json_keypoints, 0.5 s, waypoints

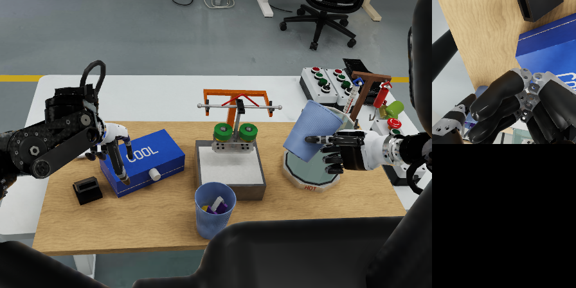R 415 -107 216, 46 89 7, 66 -29 -69, 66, tips -47 113 182, -47 196 194, -54 128 145, -73 134 134, -93 140 125. L 430 249 127, -18 -50 -85, 98 -4 -19, 74, tips 33 92 189, 34 196 197, 41 122 149, 63 127 142, 84 130 134. Camera -116 200 742, 70 -16 -70, -12 -99 10
{"right": {"points": [360.6, -213.5, 207.8, 386.8, -94.5, 245.3, 444.0, -119.5, 185.9], "thumb": [-47.4, 113.1, 182.1], "index": [-47.3, 195.7, 194.3], "middle": [-53.8, 128.1, 145.0], "ring": [-73.1, 133.6, 134.2], "little": [-92.6, 139.5, 124.5]}, "left": {"points": [451.9, 308.1, 229.2, 476.1, 246.6, 118.5, 384.0, 250.4, 136.1], "thumb": [33.0, 92.2, 188.6], "index": [33.9, 195.9, 197.4], "middle": [41.4, 122.0, 148.8], "ring": [62.8, 126.8, 141.7], "little": [83.8, 130.4, 134.5]}}

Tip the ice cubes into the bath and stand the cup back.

{"right": {"points": [380.3, -205.5, 211.5, 446.0, -117.6, 264.8, 462.1, -116.1, 225.3], "thumb": [-47.4, 113.0, 182.1]}, "left": {"points": [452.0, 308.1, 229.0, 478.6, 246.4, 117.9, 381.4, 250.4, 136.5], "thumb": [33.0, 92.3, 188.6], "index": [34.0, 195.4, 197.6], "middle": [41.3, 122.0, 148.6]}}
